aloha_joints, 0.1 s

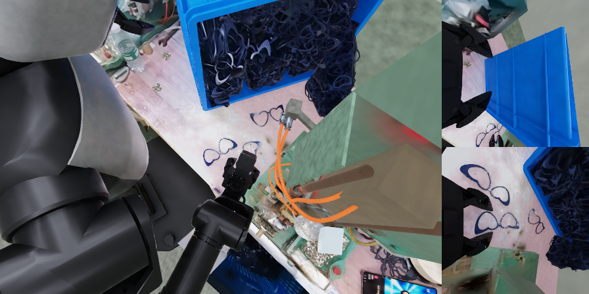R joints 21 -35 18 -122 -18 44 5, 323 -157 8, 52 36 -78, 57 -82 0, 63. L joints 55 8 50 -161 28 48 -33, 279 340 278, 80 -21 -56, -28 -96 -3, 92. Camera 156 -266 858, 14 24 -96, 86 -51 0
[0.964, 0.142, 0.876, -2.813, 0.486, 0.843, -0.574, 1.00, 0.367, -0.616, 0.322, -2.122, -0.319, 0.761, 0.083, 0.68]

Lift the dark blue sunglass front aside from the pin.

[0.964, 0.142, 0.876, -2.813, 0.486, 0.843, -0.574, 1.00, 0.367, -0.616, 0.322, -2.122, -0.318, 0.759, 0.083, 0.57]
